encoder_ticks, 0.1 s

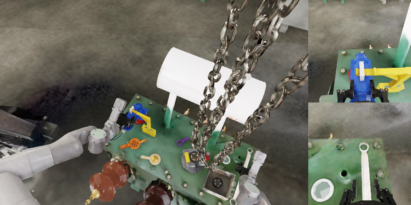R joints 50 44 -76 -80 92 17 -38, 593 -279 32, 72 -5 -70, -5 -100 2, 35. L joints -68 73 91 -106 -95 11 30, 546 321 150, 83 -6 -56, -6 -100 1, 32. Camera 149 0 1107, 47 22 -86, 43 -90 0
2621,2553,1188,1142,3093,2237,1611,35,1271,2877,3078,840,967,2171,2389,32

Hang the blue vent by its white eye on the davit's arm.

2629,2600,1200,1048,3115,2263,1566,36,1277,2867,3081,839,969,2166,2401,0
